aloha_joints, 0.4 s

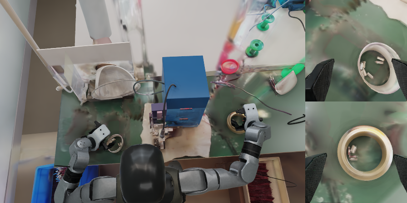R joints -7 -70 -19 23 21 53 54, 234 -425 85, 50 2 -87, 6 -100 1, 81. L joints 1 56 12 -44 -15 61 -60, 216 159 91, 37 -51 -77, -84 -54 -4, 71. Camera 5 -26 1050, 34 -1 -94, -9 -100 -2
[0.016, 0.983, 0.210, -0.775, -0.256, 1.066, -1.040, 0.86, -0.122, -1.219, -0.335, 0.409, 0.364, 0.928, 0.945, 0.99]

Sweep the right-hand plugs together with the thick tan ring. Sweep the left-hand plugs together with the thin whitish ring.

[0.073, 0.997, 0.341, -0.883, -0.307, 1.152, -1.092, 1.00, -0.122, -1.219, -0.335, 0.409, 0.364, 0.928, 0.945, 1.00]
